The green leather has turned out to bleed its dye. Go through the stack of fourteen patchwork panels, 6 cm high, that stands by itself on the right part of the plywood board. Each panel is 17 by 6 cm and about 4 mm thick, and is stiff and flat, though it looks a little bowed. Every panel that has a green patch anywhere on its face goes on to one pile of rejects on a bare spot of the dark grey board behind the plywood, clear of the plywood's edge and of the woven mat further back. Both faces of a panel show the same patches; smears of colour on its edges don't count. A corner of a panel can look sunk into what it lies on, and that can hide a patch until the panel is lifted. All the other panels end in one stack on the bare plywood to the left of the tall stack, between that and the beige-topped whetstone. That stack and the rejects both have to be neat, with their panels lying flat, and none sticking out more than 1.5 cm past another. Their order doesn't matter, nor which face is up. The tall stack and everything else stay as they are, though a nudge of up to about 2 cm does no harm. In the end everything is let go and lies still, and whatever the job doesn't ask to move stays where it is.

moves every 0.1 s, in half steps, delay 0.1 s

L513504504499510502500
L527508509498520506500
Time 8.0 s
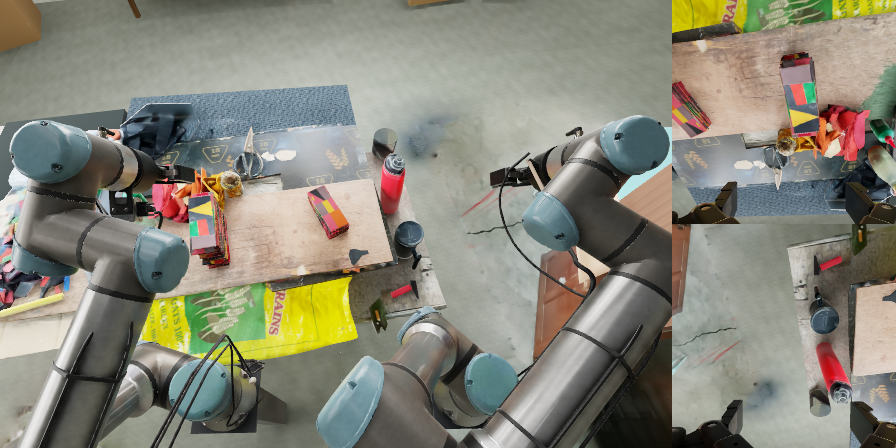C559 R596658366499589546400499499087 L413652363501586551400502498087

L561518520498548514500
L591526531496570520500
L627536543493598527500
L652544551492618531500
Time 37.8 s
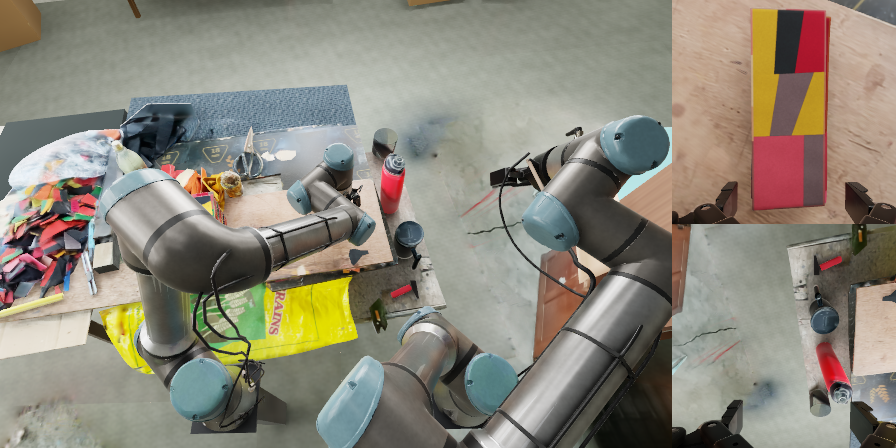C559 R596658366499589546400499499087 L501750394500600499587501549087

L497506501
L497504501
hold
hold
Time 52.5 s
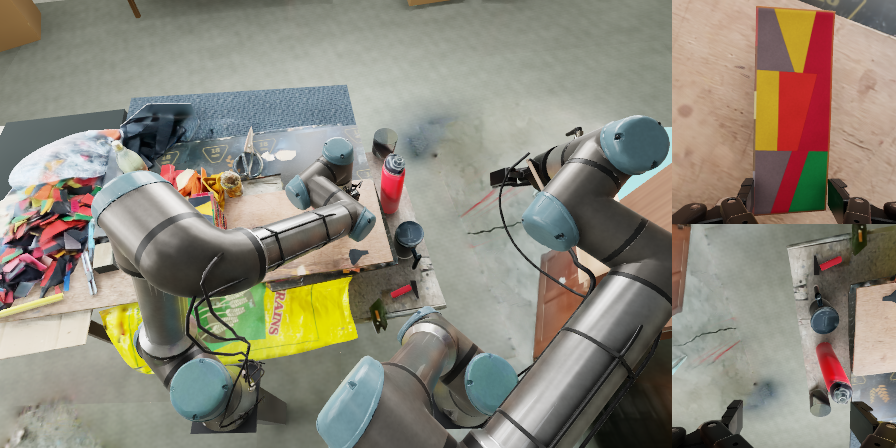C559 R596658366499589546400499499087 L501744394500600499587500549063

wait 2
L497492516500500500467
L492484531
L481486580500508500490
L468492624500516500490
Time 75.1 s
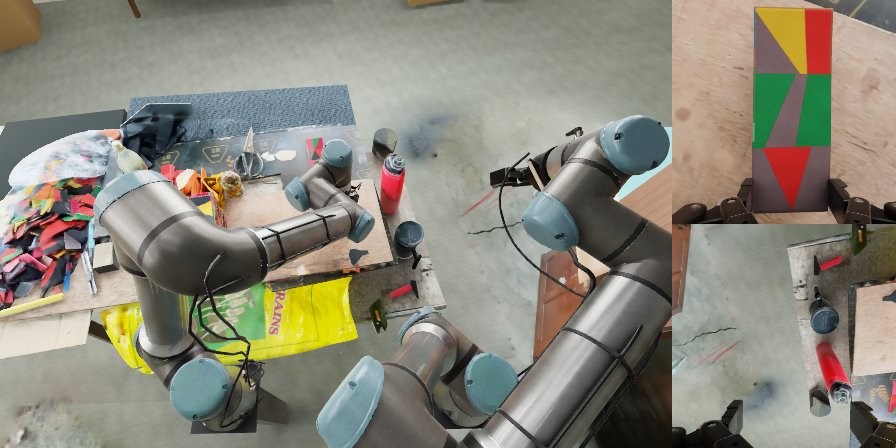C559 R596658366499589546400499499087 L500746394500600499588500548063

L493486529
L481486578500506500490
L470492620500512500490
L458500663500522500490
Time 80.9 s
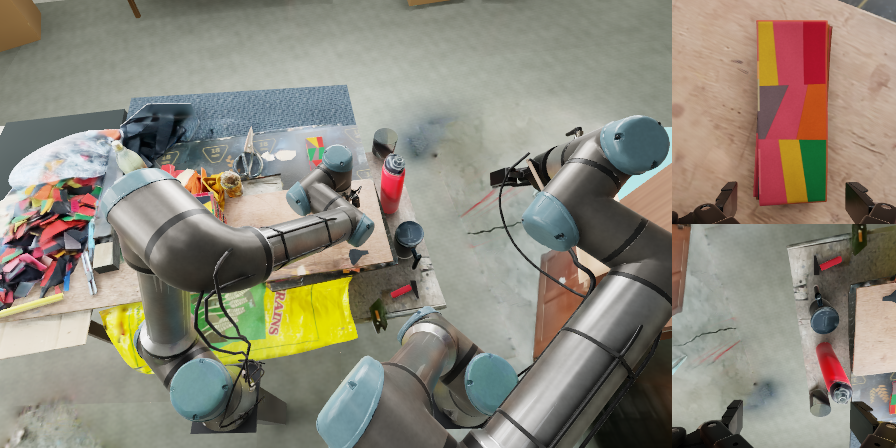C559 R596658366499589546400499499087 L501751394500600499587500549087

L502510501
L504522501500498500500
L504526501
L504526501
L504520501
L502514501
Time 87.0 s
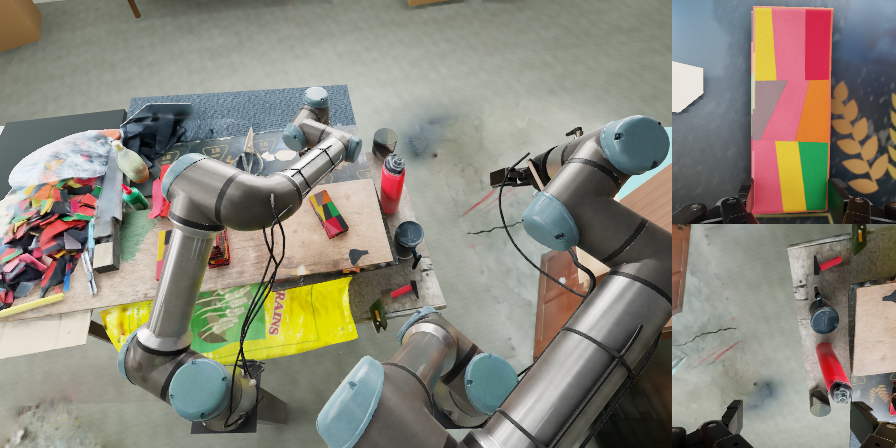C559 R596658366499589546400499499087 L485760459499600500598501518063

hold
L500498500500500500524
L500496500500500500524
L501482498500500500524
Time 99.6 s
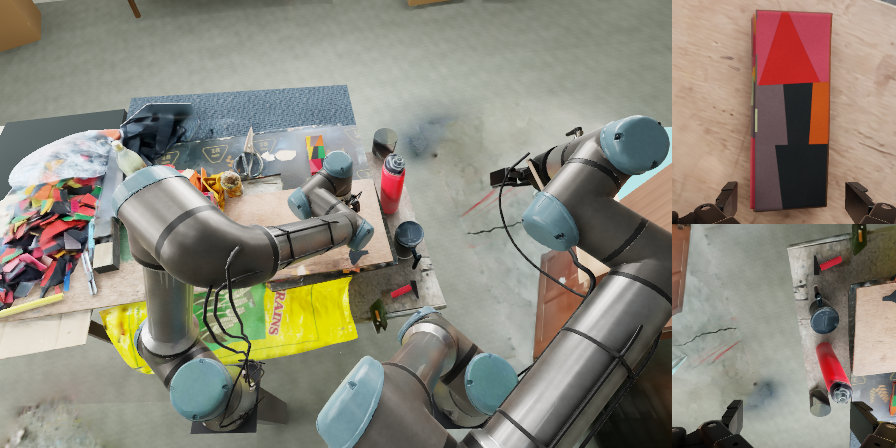C559 R596658366499589546400499499087 L501756394499600500589501546087

L497504501
hold
hold
hold
L497500501500500500469
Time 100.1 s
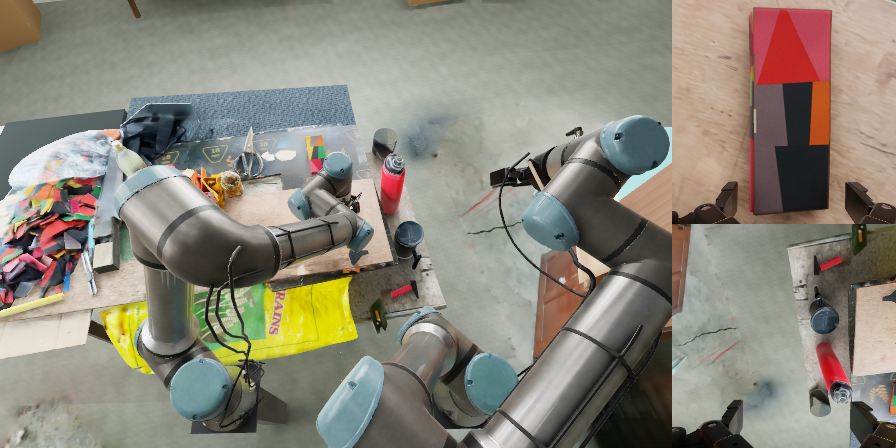C559 R596658366499589546400499499087 L501757394499600500589501545087

L499500502500500500469
L499500502500500500469
hold
L502500501500500500479
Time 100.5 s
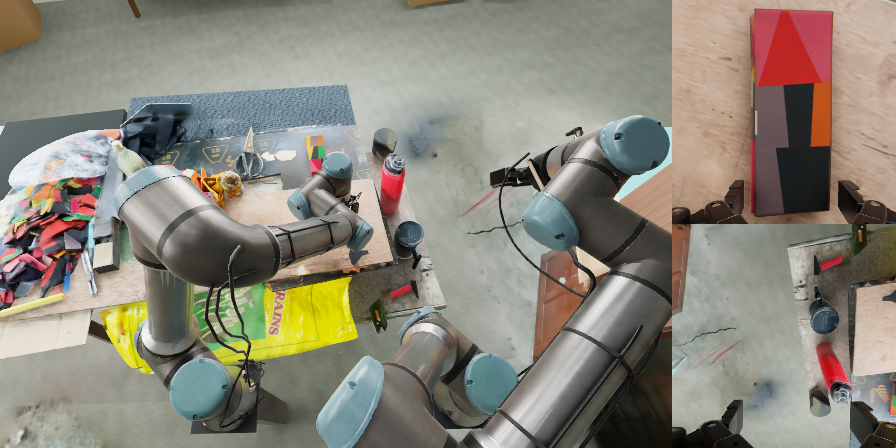C559 R596658366499589546400499499087 L500757394499600500589501545063

L503498499501500498494
L503486499500500500494
L503474499500500500494
L503456499
L502442501
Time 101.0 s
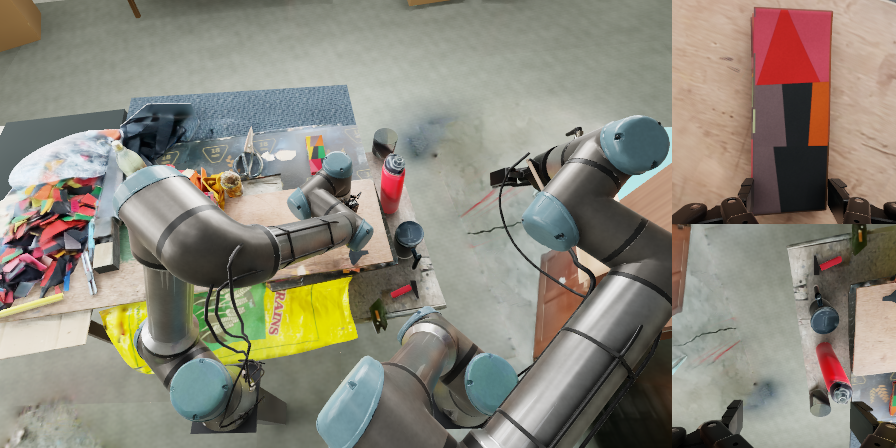C559 R596658366499589546400499499087 L500756394499600499589501545063

L502446501
L502452501
L500468500
L501478498
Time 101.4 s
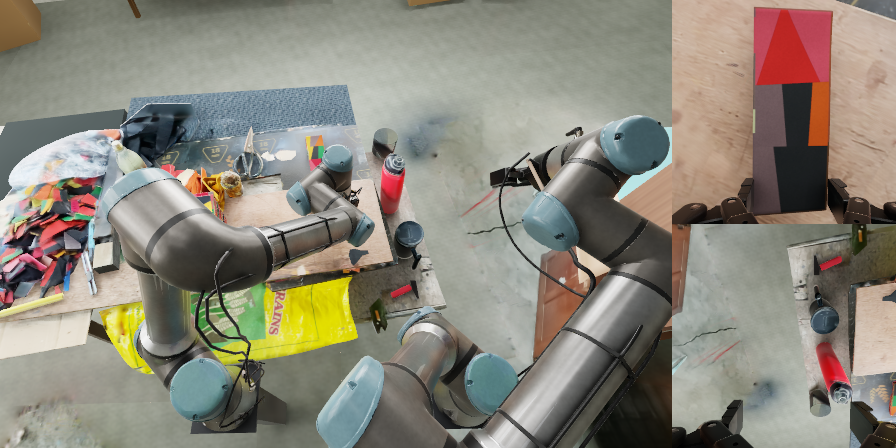C559 R596658366499589546400499499087 L500750394499600499589501545063

L501488498
L501492498
L502494501
L502496501
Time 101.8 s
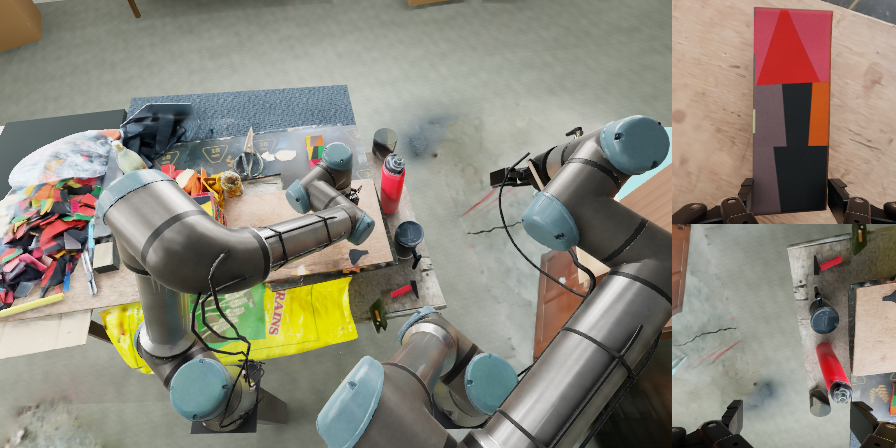C559 R596658366499589546400499499087 L500748394499600499589501545063

L502496501
hold
hold
hold
hold
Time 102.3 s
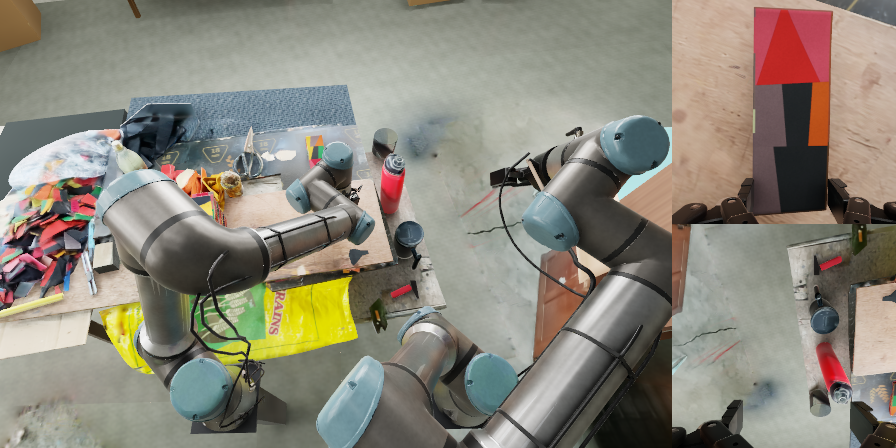C559 R596658366499589546400499499087 L501748394499600500589501545063

hold
L489486496500500500467
L479470493
L437446482
L398430469
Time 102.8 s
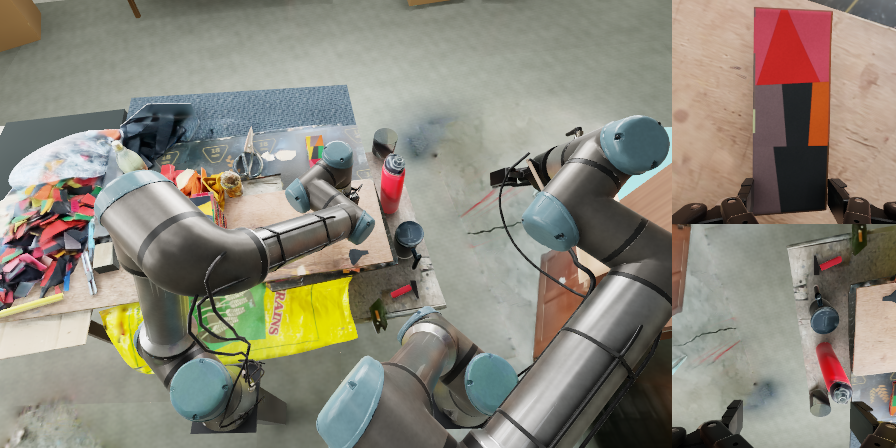C559 R596658366499589546400499499087 L499746394500600500589500545063

L358414458500504500490
L331406450500508500490
L314400444500510500490
L305398441500512500490
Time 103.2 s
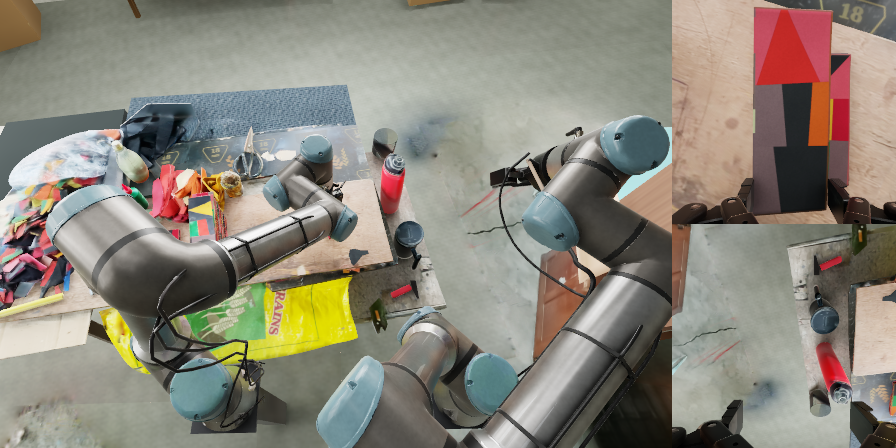C559 R596658366499589546400499499087 L483735389500600500590500543063

L301396438500512500490
L300396438500512500490
L296402436500514500490
L294406436500514500490
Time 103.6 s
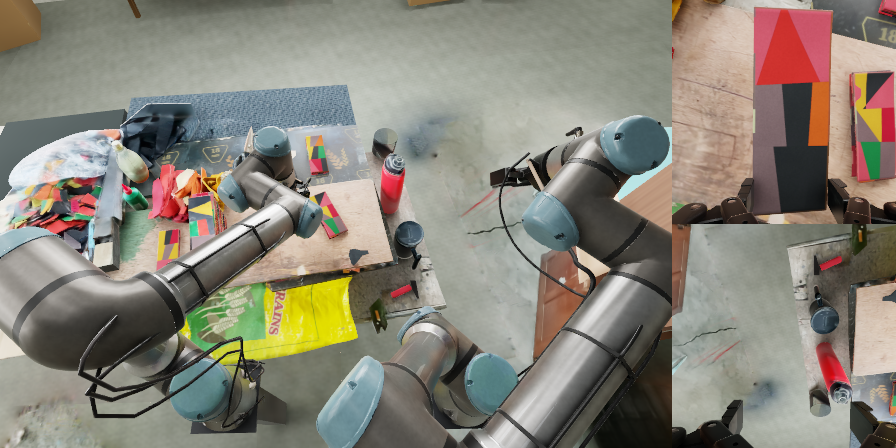C559 R596658366499589546400499499087 L459722382500600500592500539063

L290416434500514500490
L288424434498514499490
L285436431498512499490
L283446430498512499490
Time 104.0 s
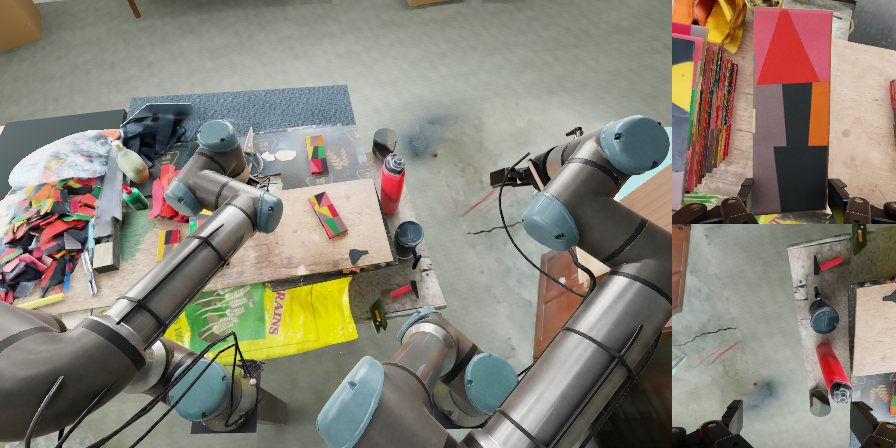C559 R596658366499589546400499499087 L434711375500600500594500533063

L279460429500512500490
L277470428500514500490
L277490428500514500490
L277506428500514500490
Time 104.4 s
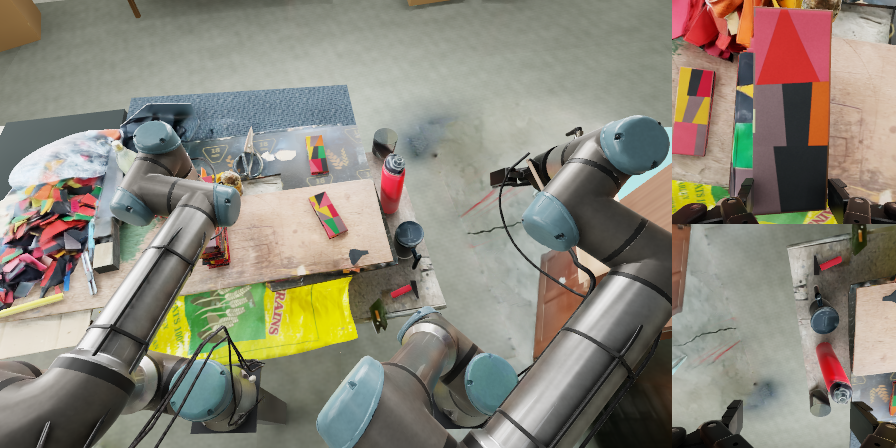C559 R596658366499589546400499499087 L408706367500600500596500528063

L287542429500514500490
L297574432500514500490
L329622443498514499490
L360660453498514499490
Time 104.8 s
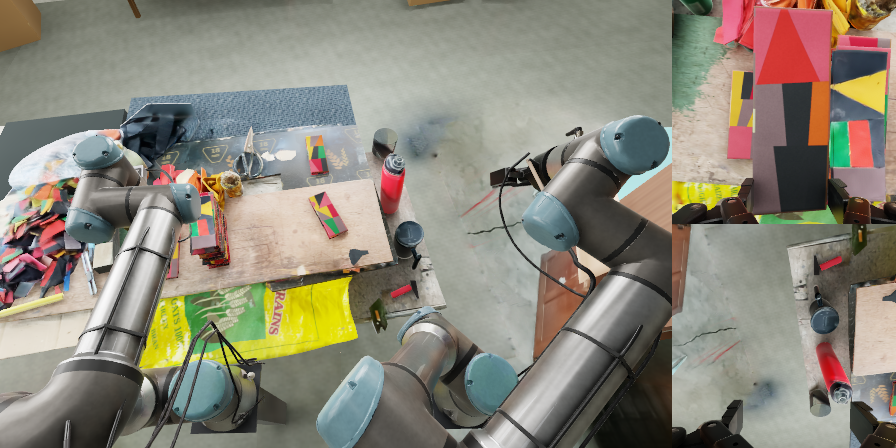C559 R596658366499589546400499499087 L382712360500600500598500522063

L402692466498510499490
L437712475498508499490
L463710484
L481700488
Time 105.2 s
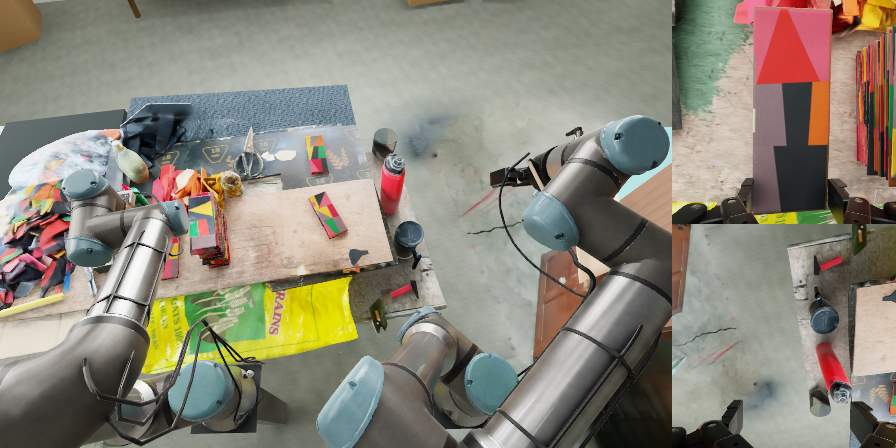C559 R596658366499589546400499499087 L371734356500600500598500518063

L492666491
L496632492
L498596493
L500568494
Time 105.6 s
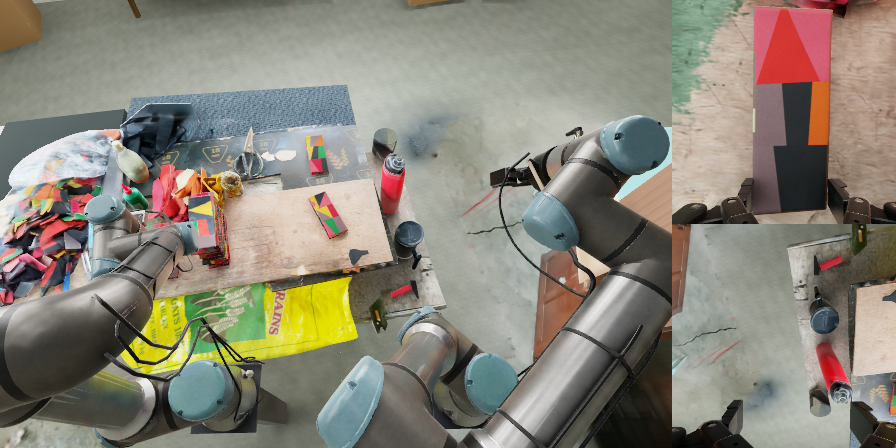C559 R596658366499589546400499499087 L370753356500600500599500517063

L500544494
L499526496
L499516496
L499508496
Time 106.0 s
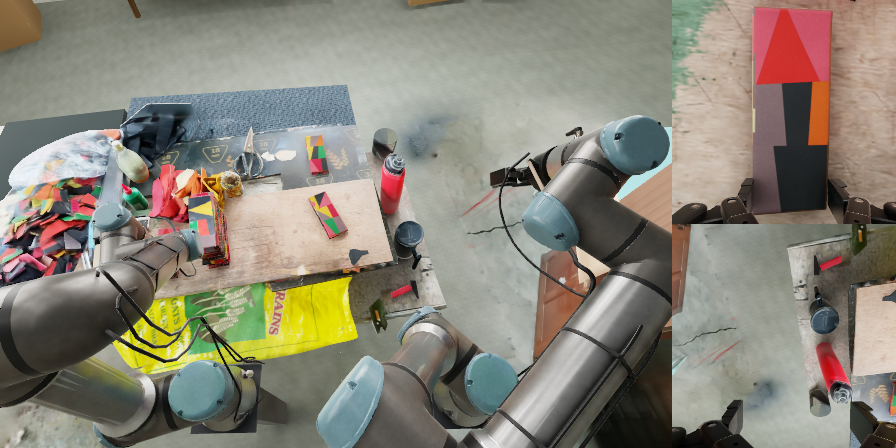C559 R596658366499589546400499499087 L370758356500600500599500517063

L499506496
L499504496
L501504498
hold
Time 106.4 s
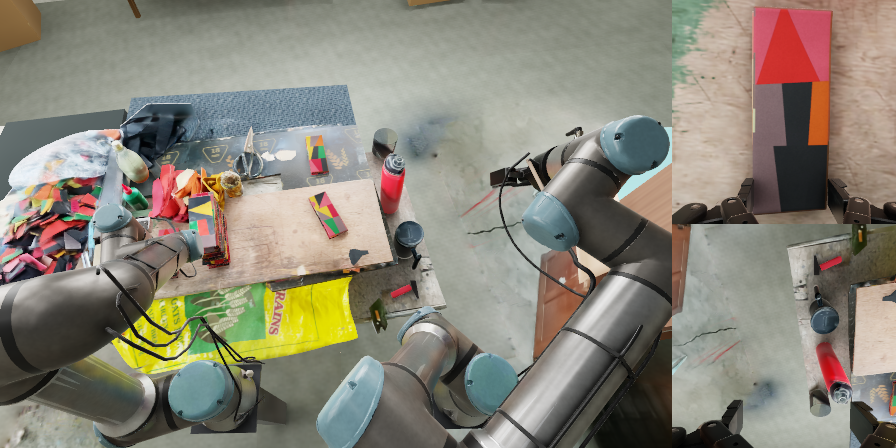C559 R596658366499589546400499499087 L370758355500600500598500517063

hold
hold
hold
hold
L500498500502498501524
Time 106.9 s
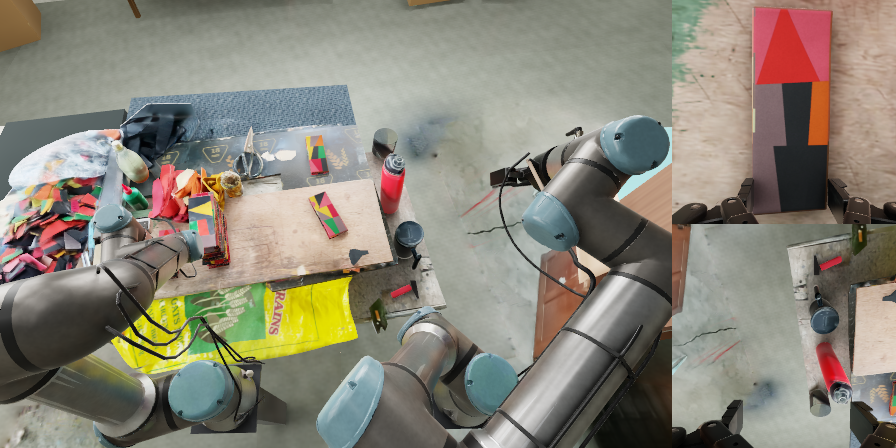C559 R596658366499589546400499499087 L370759355500600499598500517063

L500496500502500501524
L500476500502500501524
L500456500500500500524
L500406500500500500524
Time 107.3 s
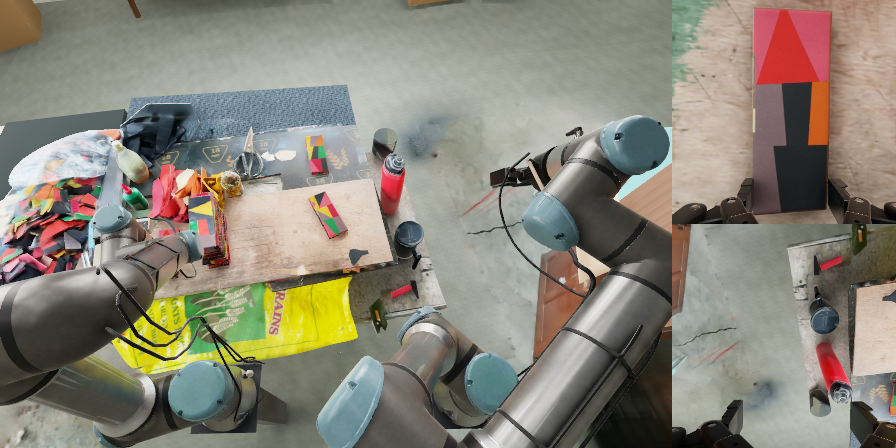C559 R596658366499589546400499499087 L370758355500600500598500518079

L499360502500498500507
L507318504500494500500
L513290504500492500500
L542280512500488500500
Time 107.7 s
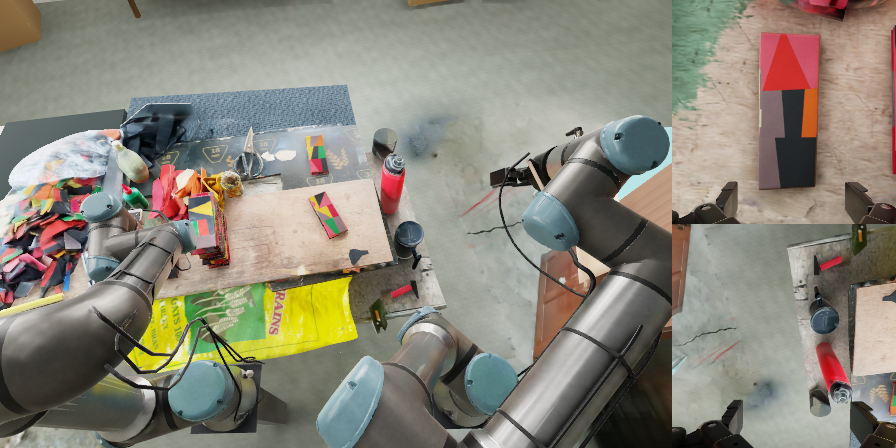C559 R596658366499589546400499499087 L370741356500600500598500519087

L572280519500486500500
L616310531500486500500
L653340541500486500500
L685386551500486500500
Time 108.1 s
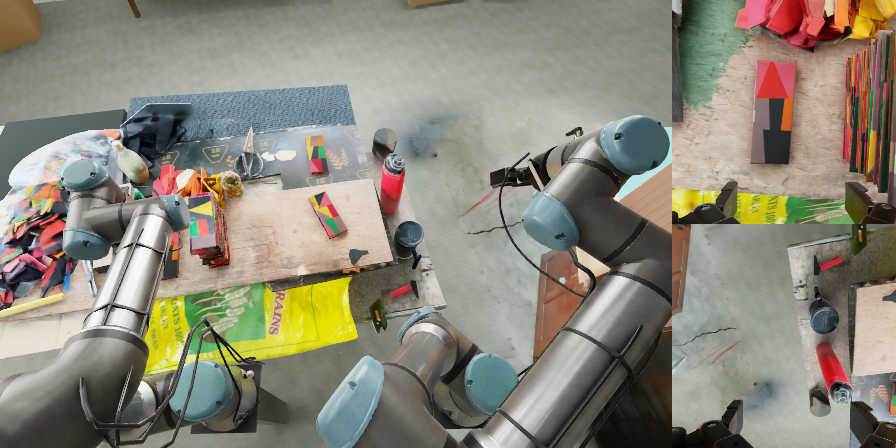C559 R596658366499589546400499499087 L380716359500600499597500525087

L708426559500486500500
L719462562502486501500
L728490563502484501500
L730514563502484501500
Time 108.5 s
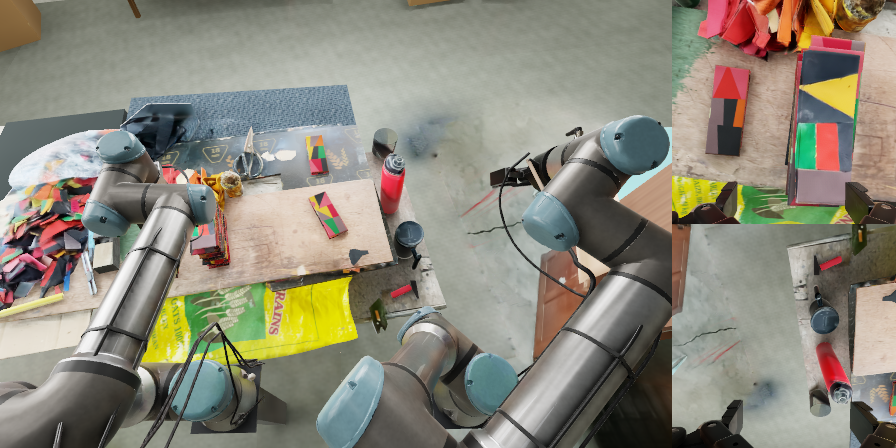C559 R596658366499589546400499499087 L404708366500600499595500531087

L732530564500484500500
L729548565500484500500
L727562565500486500500
L723574564500486500500
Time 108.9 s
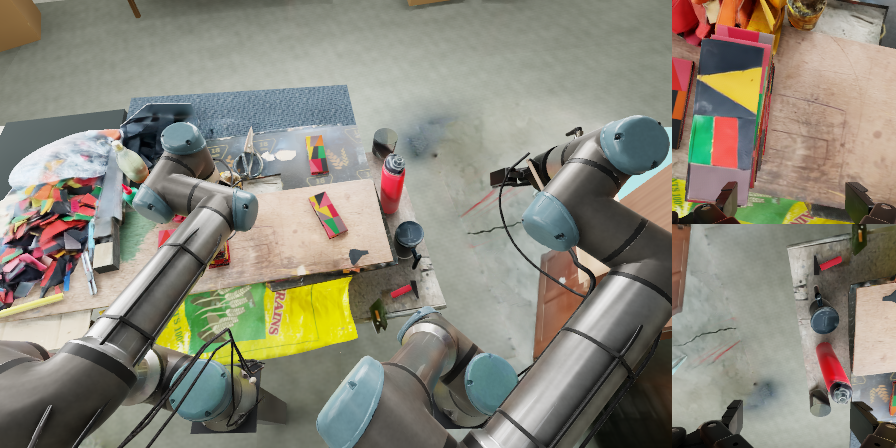C559 R596658366499589546400499499087 L432713374500600500593500537087

L719586562500486500500
L716596559500486500500
L714604559500484500500
L712608560500486500500
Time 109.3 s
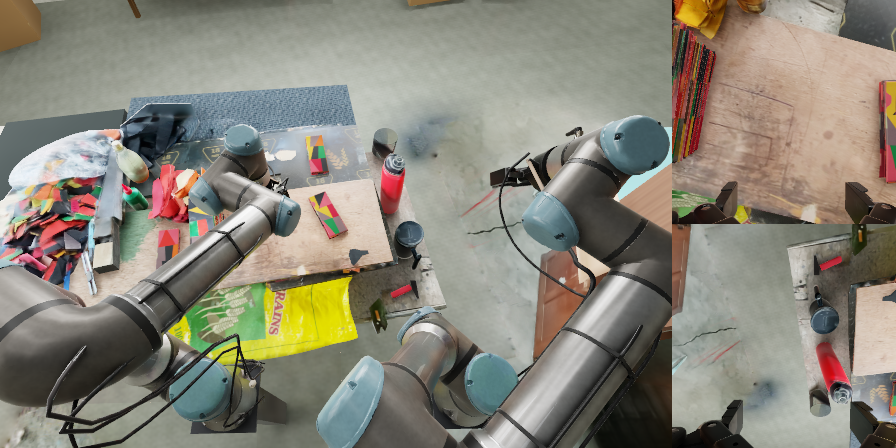C559 R596658366499589546400499499087 L457723382500600500590500543087

L712610560500486500500
L710612559500490500500
L708614559500494500500
L676612548
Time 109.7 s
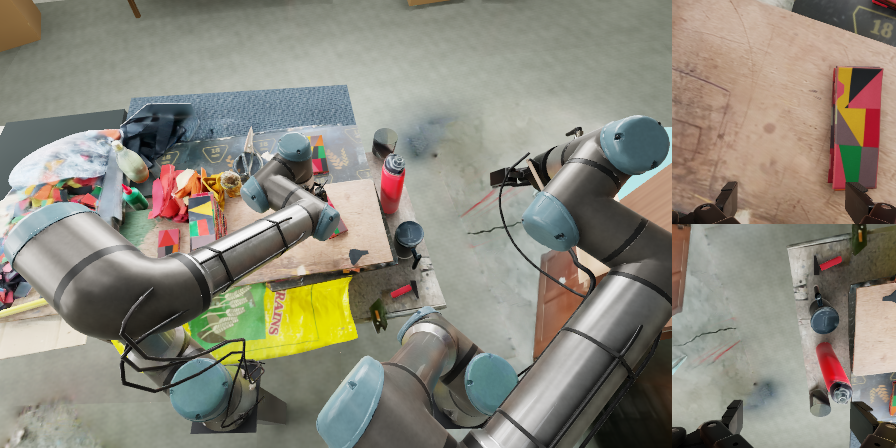C559 R596658366499589546400499499087 L482736389500600500588500548087

L643608540
L599592526
L564576516
L537556510
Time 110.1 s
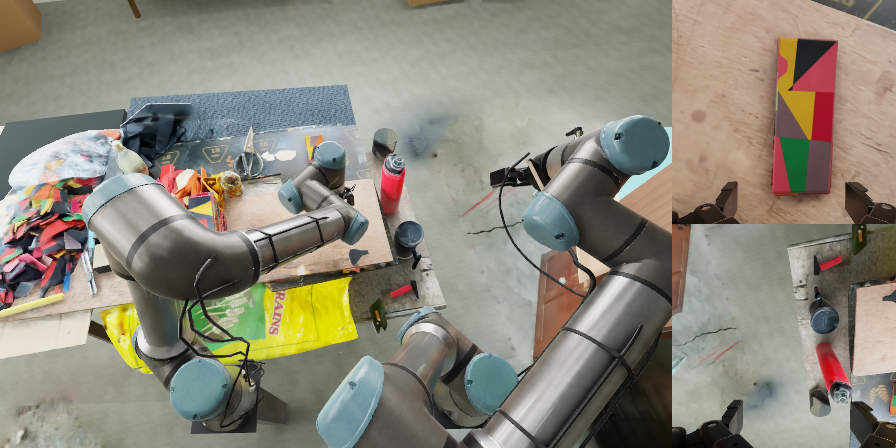C559 R596658366499589546400499499087 L498749393500600499588500548087

L521540507
L511524504
L506514502
L504506501
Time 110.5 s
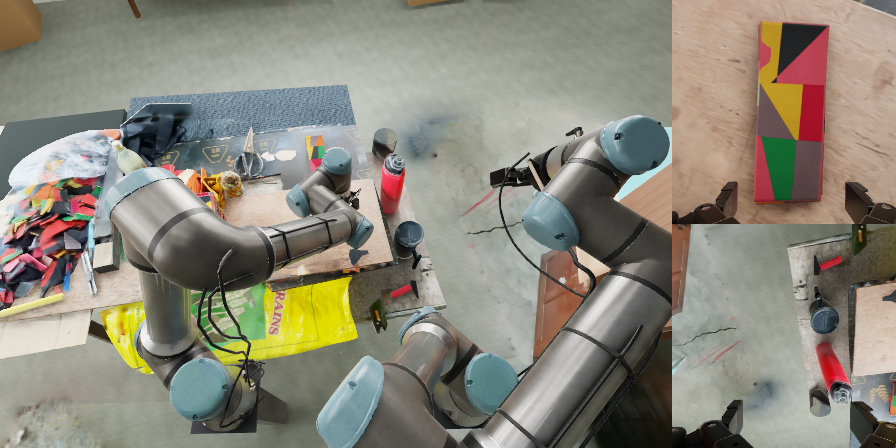C559 R596658366499589546400499499087 L501753394500600500588500548087

L502504501
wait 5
L499510497
L497522497500504500500
L497526497
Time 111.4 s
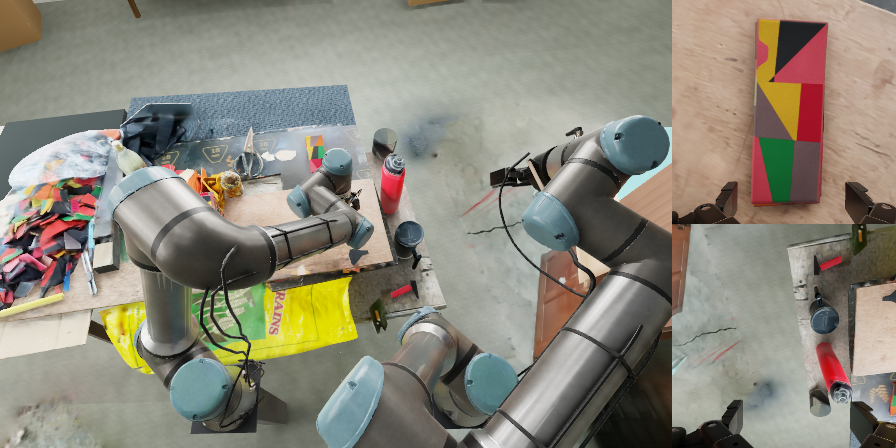C559 R596658366499589546400499499087 L501755394500600500588500548087

L497526497
L497520497
L497514497
L499510497
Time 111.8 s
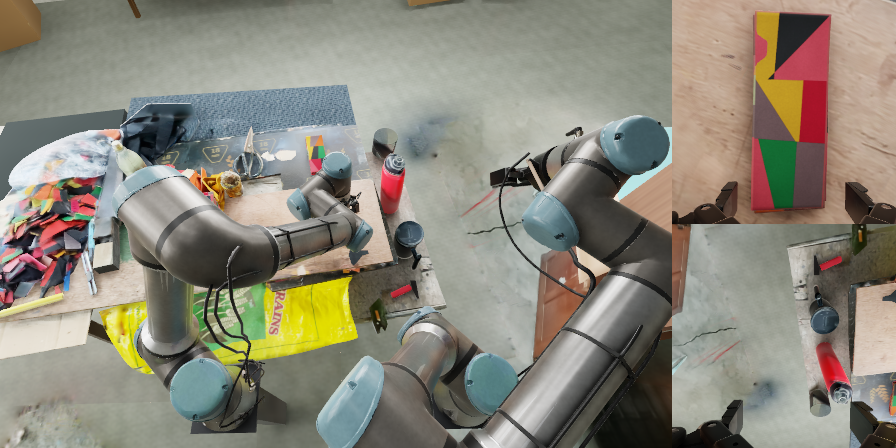C559 R596658366499589546400499499087 L500757394500600500589500547087

L499506497
hold
hold
hold
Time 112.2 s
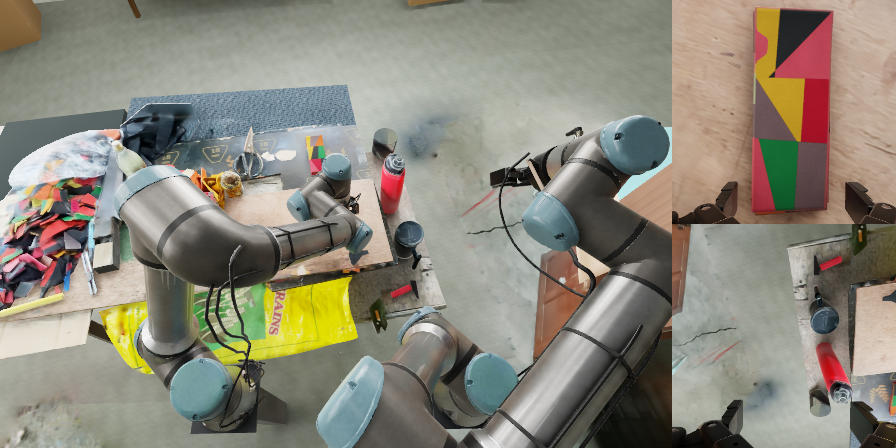C559 R596658366499589546400499499087 L500758393500600500589500546087

hold
L499500502500502500469
L499500502500502500469
L499500502500502500469
hold
